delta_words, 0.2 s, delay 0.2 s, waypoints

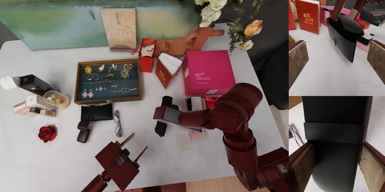R 78 524 79, -28 95 14, 92 31 -25, 40. L -26 522 -12, 68 26 69, 73 -14 -67, 64. Camera 683, 0 95 33, 100 0 0

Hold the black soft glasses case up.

R up 27 near 4 cw 12 close 11 L right 25 down 1 away 3 tipnear 3 cw 2 tipright 1 open 1
